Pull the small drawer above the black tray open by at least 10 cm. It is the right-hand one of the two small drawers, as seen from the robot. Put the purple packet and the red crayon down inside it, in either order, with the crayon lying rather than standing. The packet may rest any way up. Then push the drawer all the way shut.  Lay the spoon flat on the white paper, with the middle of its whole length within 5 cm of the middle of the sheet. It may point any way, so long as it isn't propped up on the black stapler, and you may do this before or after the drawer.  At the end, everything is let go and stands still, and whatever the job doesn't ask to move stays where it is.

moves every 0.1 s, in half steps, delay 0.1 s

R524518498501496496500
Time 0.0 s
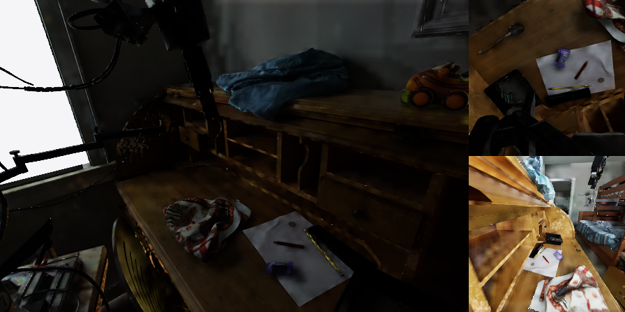C523 R484524353520598500483503598083e359454309

R545534496505490491500
R568550493507484487500
R579562490507482487500
R578562491507482487500
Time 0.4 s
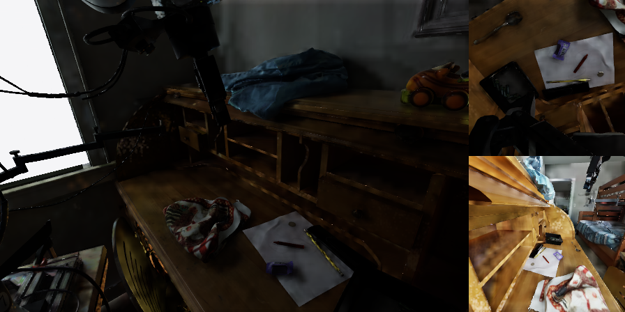C523 R490528353524597503479502598083e362454309

R578560494508480486500
R579558496508480486500
R576554499510480487500
R578556497511480486500
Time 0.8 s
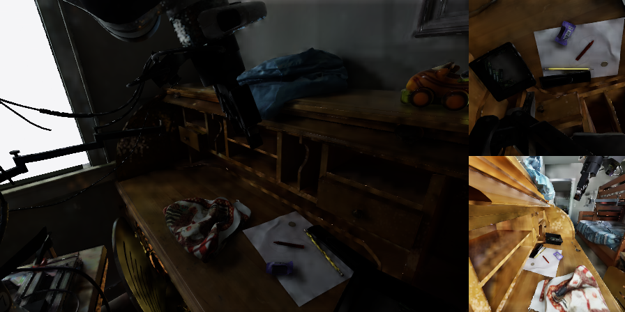C523 R502537351530595508471502596083e370452310

R579556498511480486500
R578556497511482486500
R581556497508482486500
R582556498508480486500
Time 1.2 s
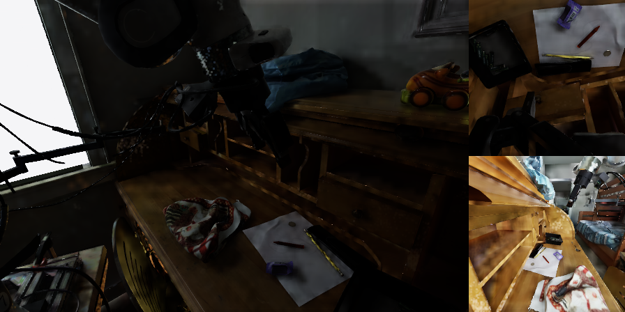C523 R513546351536592515463499593083e380452312

R582554498508480486500
R589552497508480483500
R593550495508482483500
R593550495505482483500
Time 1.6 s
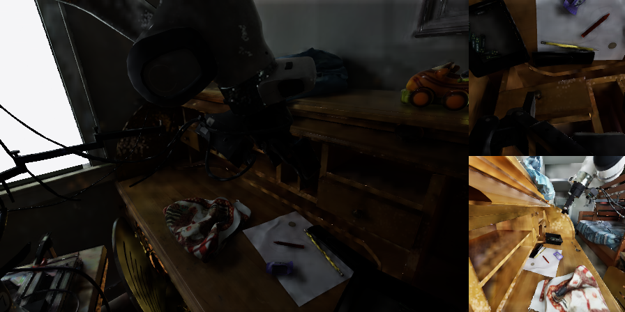C523 R523555350540589523454497589083e391454314

R596550495505482483500
R600552497505482483500
R599550495505482483500
R600554497504482482500
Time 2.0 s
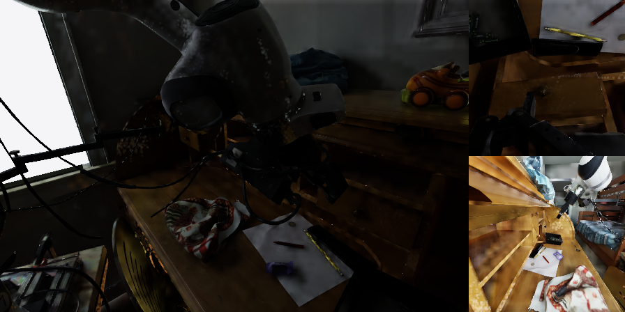C523 R533563350543585531446497584083e403457319

R598558500504482482500
R593556504505484483500
R574540504504488487500
R564534509503494489500
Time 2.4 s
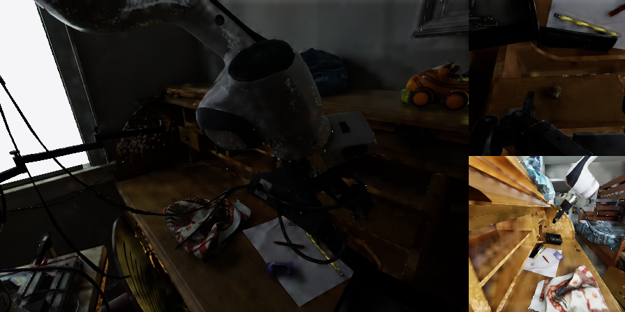C523 R544572350546581536440499580083e415463322

R554526513501496493500
R548522513501498493500
R543520510
R538518506
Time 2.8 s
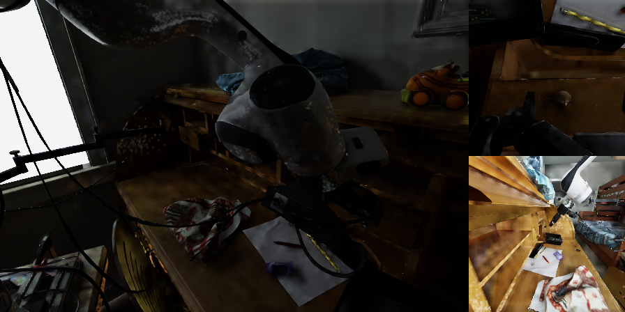C523 R549578352546580538438499578083e422467323

R535514504
R534510502
R533508501
R530508501
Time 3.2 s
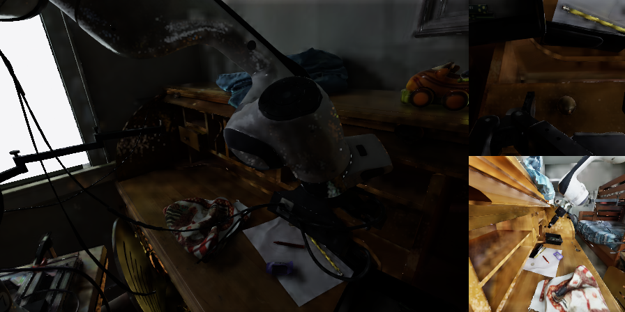C523 R551581353547580538438499578083e425469324

R530508501
R525504500
R521500498
R520496497
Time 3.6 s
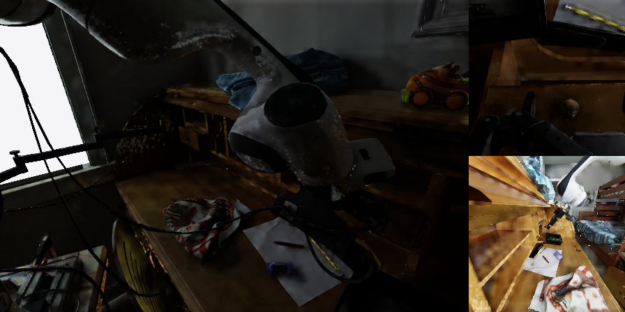C523 R553583354547580538438499578083e427471325

R517494497
R515492495
R515492495
R513494496
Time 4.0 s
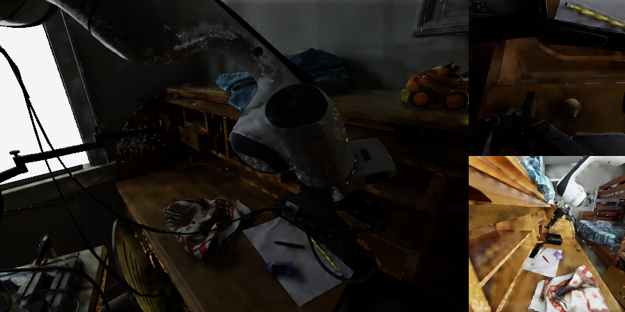C523 R554583354547579538438500578083e428471325

R508498497
R504500499
hold
hold
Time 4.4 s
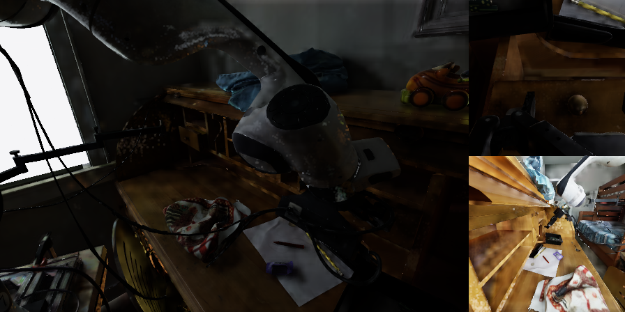C523 R555582353549579538438500578083e428472324

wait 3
R503500503
R506500506500504500500
R506500506500504500460
R504502504501504501460
R501502504501502501460
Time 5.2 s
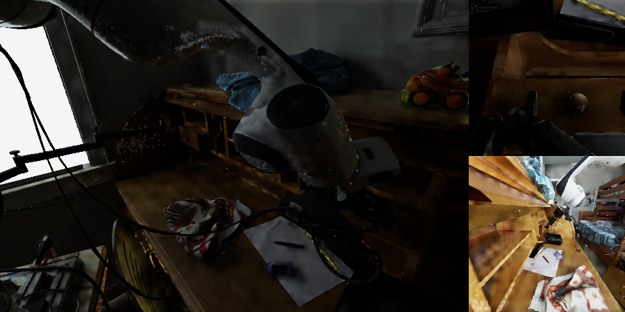C523 R556582353549578538438501578075e428472324

R500502503501502501460
R500500503501502501460
R500500503500502503460
R500500503500502503460
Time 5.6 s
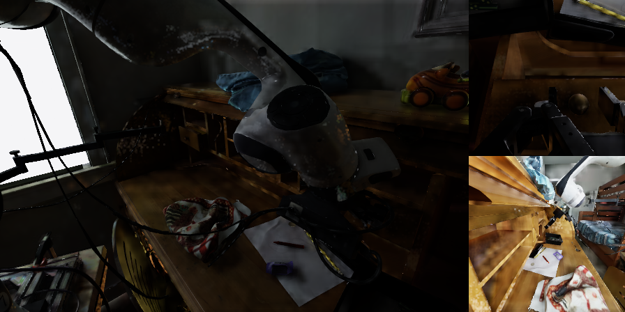C523 R556582353549578538438501579038e429472325

R500500503500502503467
R499502501500500503476
R499502499499500501479
R499502499499500501479
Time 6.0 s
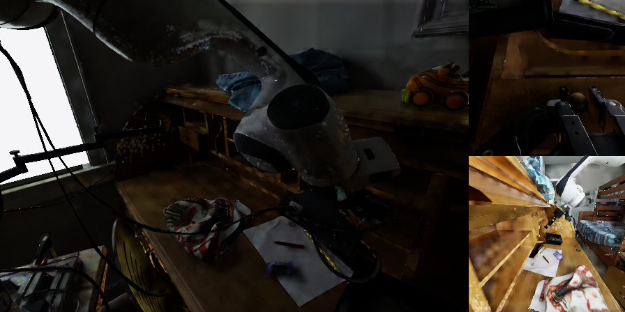C523 R556582354549578538439500579021e429472325

R499502499499500501479
hold
hold
hold
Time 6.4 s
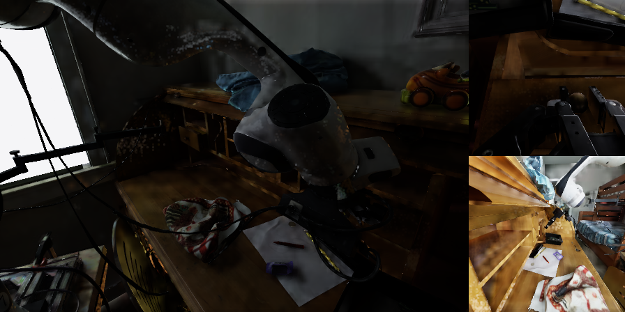C523 R556582354549579537439500579021e429472325

hold
R477502481
R454502464
R430502446
R408502428
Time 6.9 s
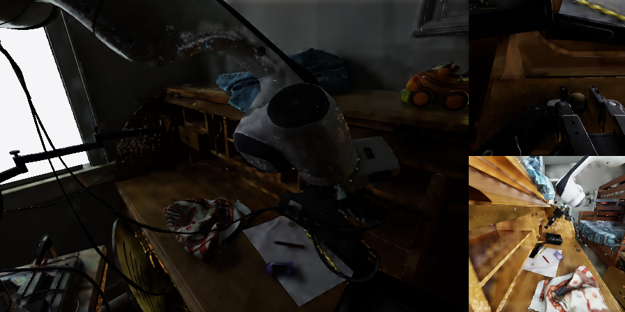C523 R555582353549579537439500579021e428471325

R397502420
R407502427
R412502432
R421502441
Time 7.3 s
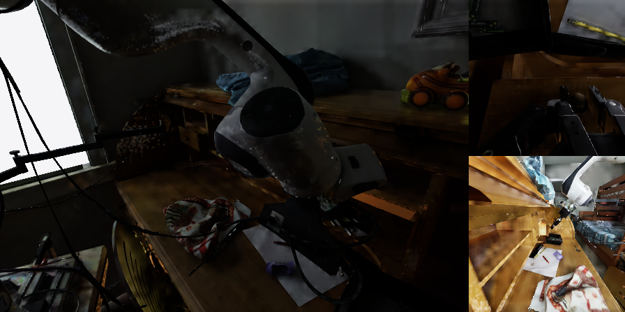C523 R546582346549579537439500579021e423467322

R430500446
R435500452
R444500457
R450500463
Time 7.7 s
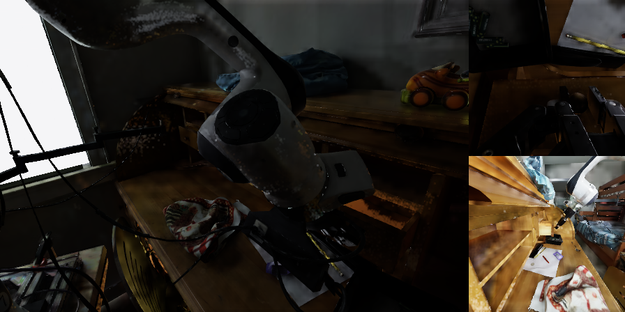C523 R540582341548579537439500579021e418464320

R454500467
R456500468
R458500468
R458500468
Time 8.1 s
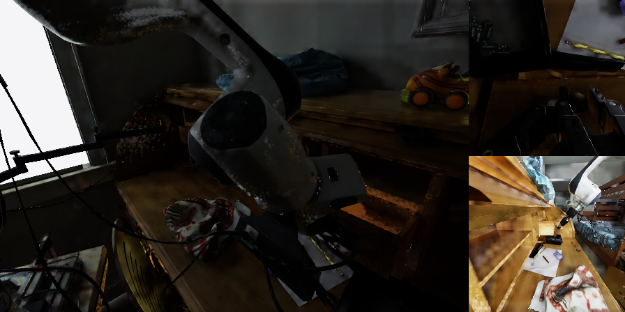C523 R536582338548579537439500579021e416463318

R463500472
R467500477
R471500481
R476500482
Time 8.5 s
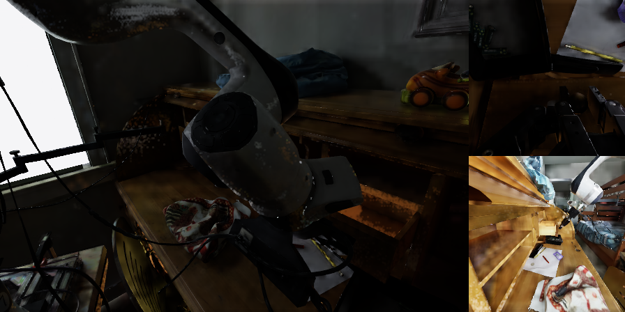C523 R535582337548580537439500579021e415462318

R478500485
R484500490
R491500495
R494500497
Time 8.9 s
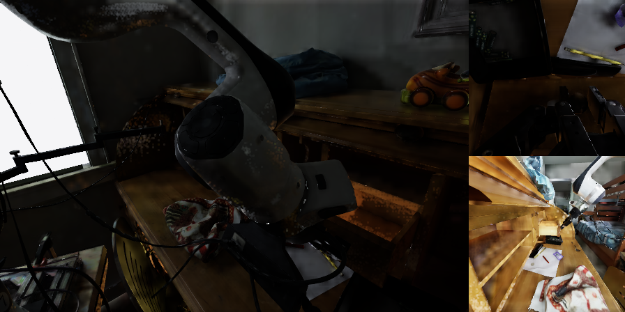C523 R532582335549579537439500579021e413461317

hold
hold
hold
hold
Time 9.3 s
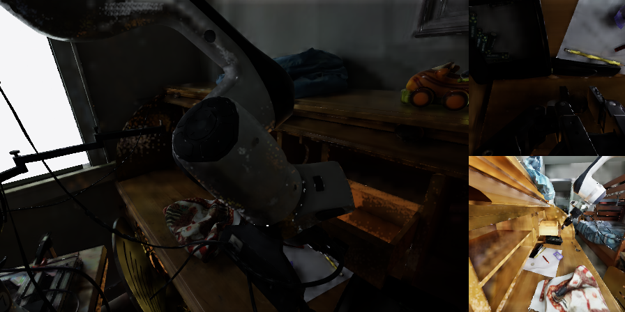C523 R531582334549579537439500579021e413461317

R474498486493498507519
R448496470488498516519
R448496470488500516519
R433492486493512516511
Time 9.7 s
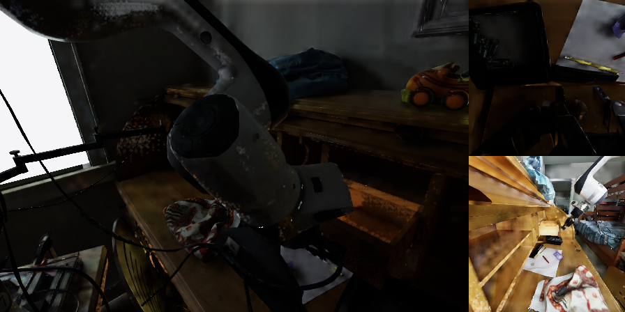C523 R528584331545582535438501578034e411460316

R424488504497522511500
R420488511497526511500
R417494531497534509500
R419498547500540506500
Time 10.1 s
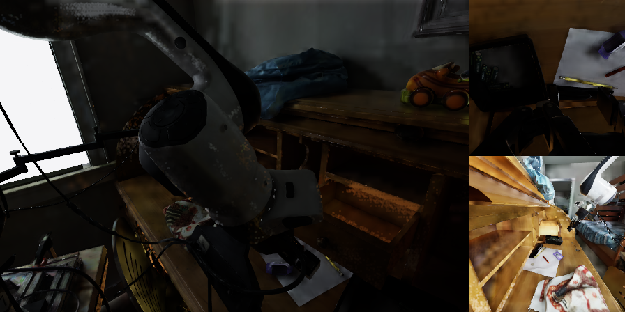C523 R517585329542586530445498583040e405457316

R435498551501536504500
R447504563504540504500
R462510569506544503500
R477508564504540501500
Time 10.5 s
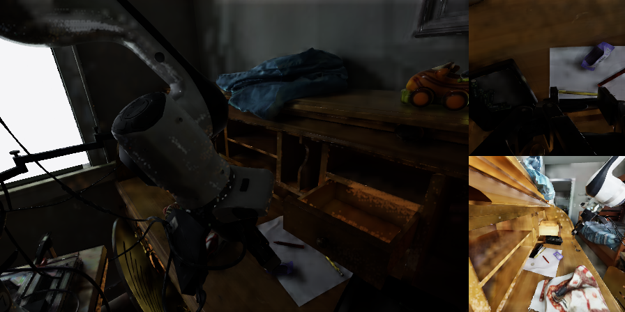C523 R507588335543587524457497590040e400456318

R494518572504540501500
R510528579504542501500
R520534583506542503500
R537540591506540503500
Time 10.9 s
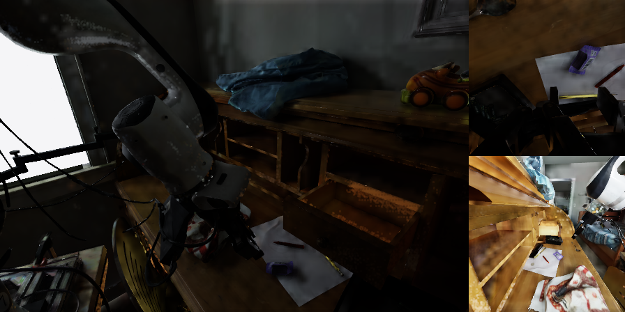C523 R501591345545588516476495597040e402457323

R551544594503538503500
R558548595503540503500
R554536574501532501500
R559538577503530503500e603570540
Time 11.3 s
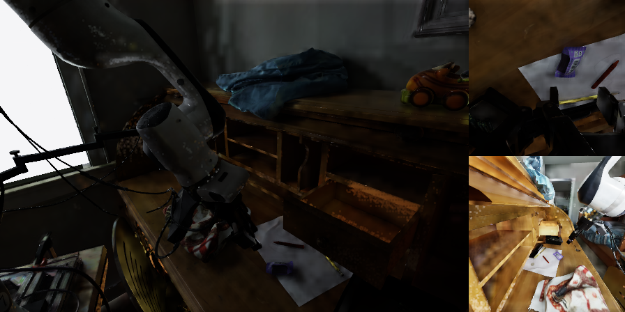C523 R502597356546588510492493599040e411462329

R569540575503530503500e601576542
R577544582504534501500
R562538565501528501500
R557544571501528501500
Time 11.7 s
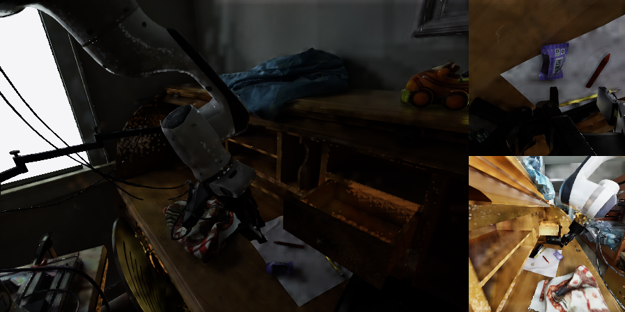C523 R508601366545589507504491599040e422469334

R554546577501532501500
R558548587501536501500
R550538573500530500500
R552552564500528500500e549594567
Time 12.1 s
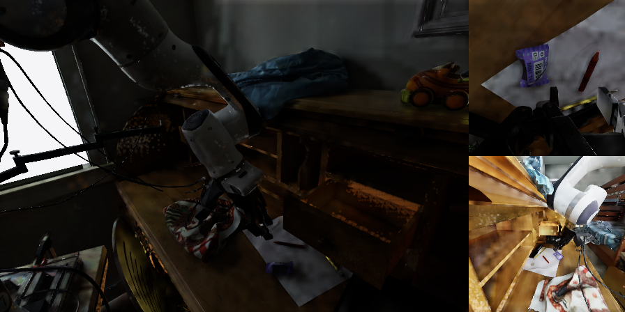C523 R512607374544590502515490598040e430478339

R553562554500528500500e544600567
R566566550499524499500
R500500500500500500500
R500500500500500500500
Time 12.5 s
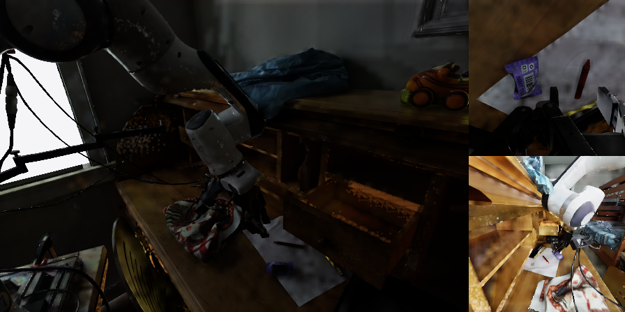C523 R511608377542591501521489597040e431481342

R499500499
hold
R503496506
R506494508
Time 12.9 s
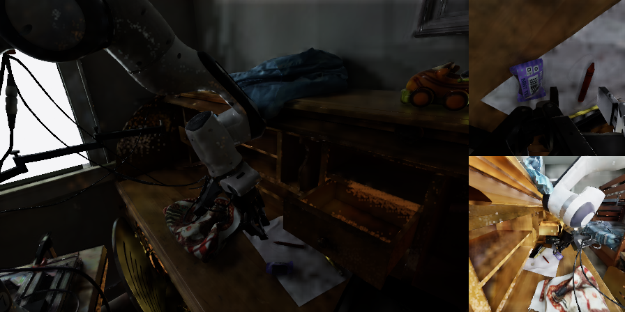C523 R510609376541591500521491597040e431481342

R507492510
R507492510
R506492508
R506492508
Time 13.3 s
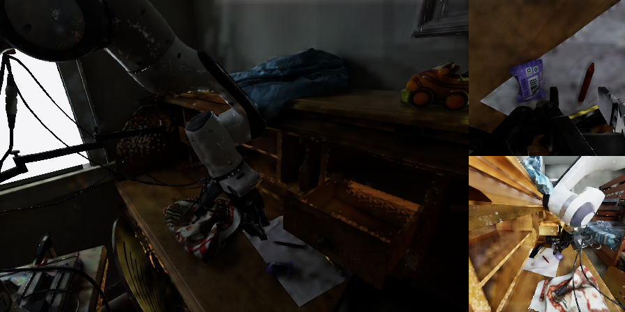C523 R510609376541591501521490597040e431481342

R504494507
R503496506
hold
hold
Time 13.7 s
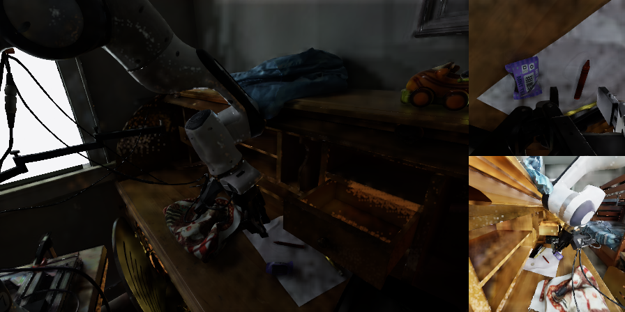C523 R510608377542591501521489597040e430480342

hold
hold
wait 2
R501508499498504487500
R501514499497506472500
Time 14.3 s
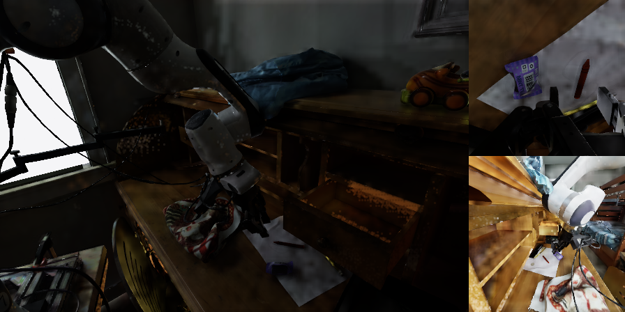C523 R511608377542591501522489597040e429480344

R506526511495504468500e369506654
R495534528495502470500e401514626
R508538538494500477500e429532606
R539538543497500480500e462550583
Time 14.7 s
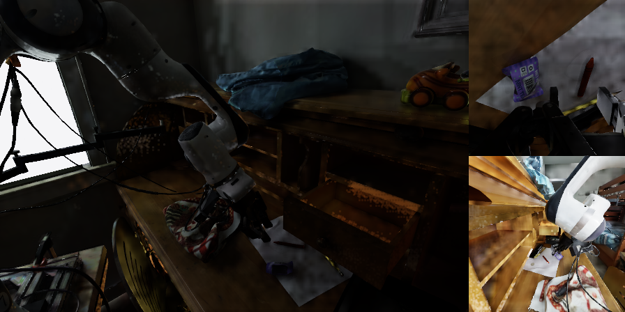C523 R511613377550587499525487596040e420482358

R570540542495496482500e500558552
R593542536495494485500e527558529
R581546517493494490500e540546511
R555554500493496496500e544534495
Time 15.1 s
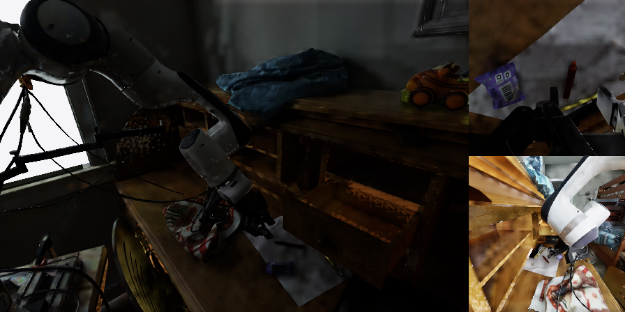C523 R516615383556583499524484596040e413490370

R532556498494498500500e545522485
R527548498e545512476
R525534497496496501500e540498470
R521530495496496501500e540492467
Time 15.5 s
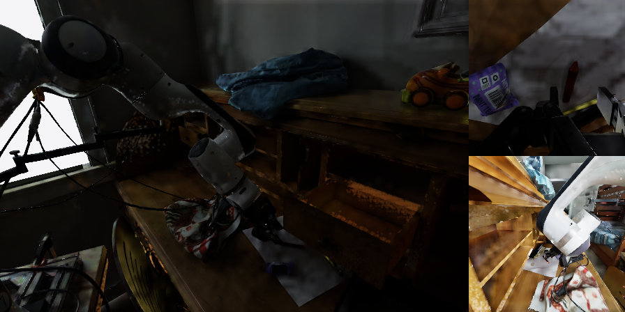C523 R521621384557582498525485596040e416496373

R517530497496496501500e539490465
R516532498496496501500e538490467
R514534497496494501500e538490467
R515532493494494503500e536488465
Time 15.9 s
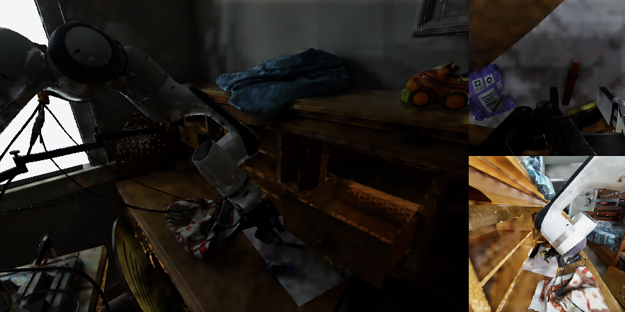C523 R523623384557582498525484596040e418499373

R517526491494494503500e535484464
R517524491496496501500e530482465
R507524496496496501500e525480468
R501524499e522478471
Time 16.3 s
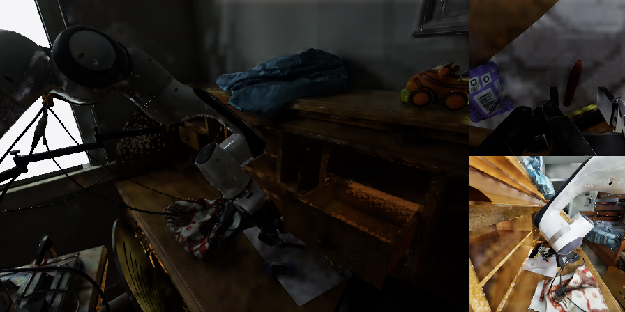C523 R525624384557582498524485596040e420500373

R504518496496496501500e521476470
R508514491493496502500e519474469
R507514490493496502500e518472470
R501518493493496502500e518472470
